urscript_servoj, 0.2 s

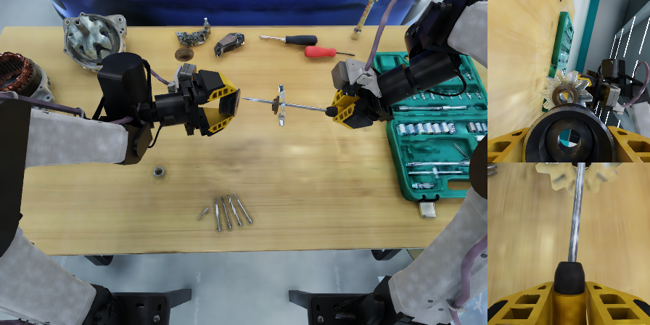R joints -12 118 92 -75 -40 -107, 369 -196 98, -1 66 -75, 100 3 1, 22. L joints -9 108 44 45 63 -85, 374 23 125, 29 -95 -16, 25 -8 97, 54. Camera 64 -3 550, 40 -1 -92, 0 -100 1
servoj([-0.2036, 2.0617, 1.6120, -1.3075, -0.6944, -1.8680]) # right
rq_move(196) # right
servoj([-0.1506, 1.8775, 0.7596, 0.7773, 1.1036, -1.4856]) # left
rq_move(108) # left

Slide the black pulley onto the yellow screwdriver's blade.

servoj([-0.2035, 2.0604, 1.6086, -1.3070, -0.6946, -1.8658]) # right
rq_move(255) # right
servoj([-0.2061, 1.8686, 0.7635, 0.8180, 0.9451, -1.4877]) # left
rq_move(146) # left
